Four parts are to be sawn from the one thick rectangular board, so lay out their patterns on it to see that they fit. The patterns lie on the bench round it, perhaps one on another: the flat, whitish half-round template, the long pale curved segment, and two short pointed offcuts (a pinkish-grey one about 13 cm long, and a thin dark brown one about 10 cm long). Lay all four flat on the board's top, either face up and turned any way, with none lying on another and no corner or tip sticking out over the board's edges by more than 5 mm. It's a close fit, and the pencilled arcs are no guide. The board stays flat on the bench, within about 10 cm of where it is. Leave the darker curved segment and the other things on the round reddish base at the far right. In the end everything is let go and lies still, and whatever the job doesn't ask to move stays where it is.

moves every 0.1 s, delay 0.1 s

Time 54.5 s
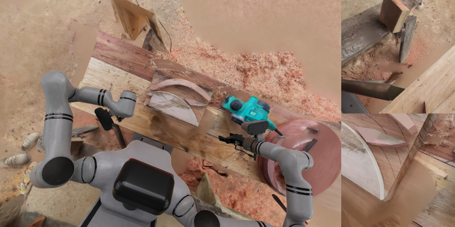C595 R573686203470595497595530512062e593591155 L429704228455587479456499590064e415625257

L500510498
L500510499
L501510499
L501509498
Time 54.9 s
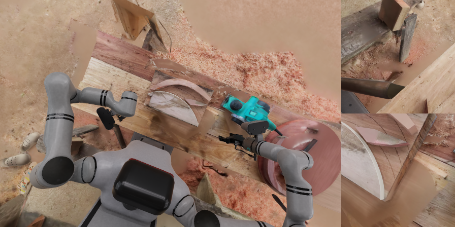C595 R573686203470595497595530512062e593591155 L429708228455587479456499590064e416627256

L501508498
L500507499
L501507499
L501506498
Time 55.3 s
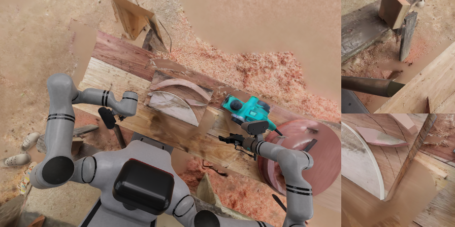C595 R573686203470595497595530512062e593591155 L429711228455587479456499590064e416628255

L501506498
L500505499
L500505499
L500505499
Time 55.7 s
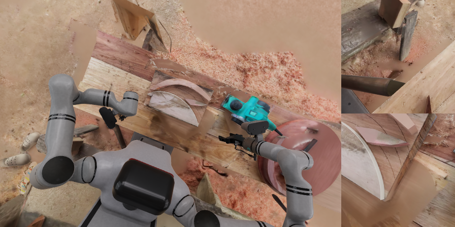C595 R573686203470595497595530512062e593591155 L429713228455587479456500590064e416629255

L501505498
L501505498
L501505499
L500505499
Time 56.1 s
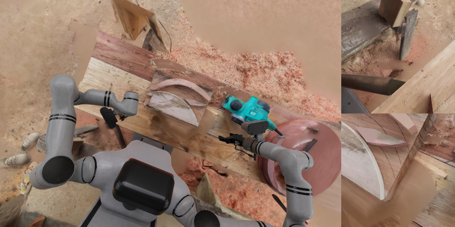C595 R573686203470595497595530512062e593591155 L429715228455587478456500590064e416630254

L500506499
L501506498
L501504499
L501502498
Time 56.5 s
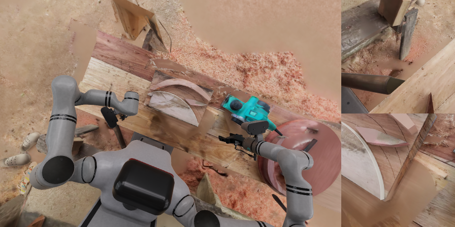C595 R573686203470595497595530512062e593591155 L429717228455587478456500590064e416631254

L500501499
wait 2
L500503499
L500506499
L501508499
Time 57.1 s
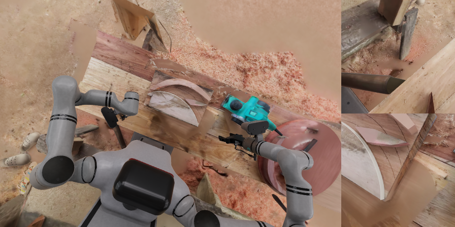C595 R573686203470595497595530512062e593591155 L429718228455587479456500590064e417631253

L501508499
L501508499
L500505499
L501504499
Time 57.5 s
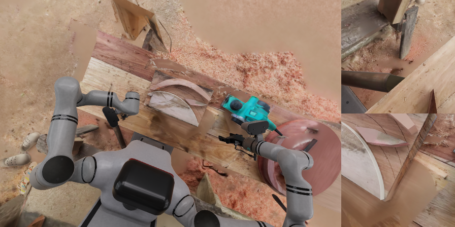C595 R573686203470595497595530512062e593591155 L429720228455587478456500590064e417632253

L500504499
L501503499500500500460
L500501498500500500460
L501500499500500500460
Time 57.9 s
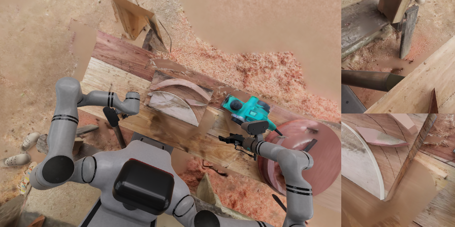C595 R573686203470595497595530512062e593591155 L429722228455587478456500590043e417633252

L500500499500500500467
L500500499500500500479
L500500499500500500484
L500500499500500500484
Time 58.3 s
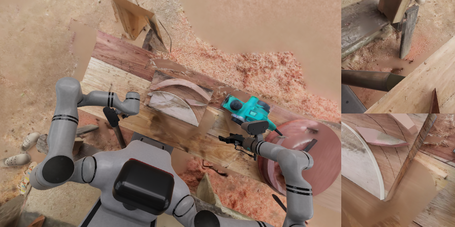C595 R573686203470595497595530512062e593591155 L429722228455587478456499590018e417633252

L500500499500500500484
L501494500
L501488500
L500485501
L499489501
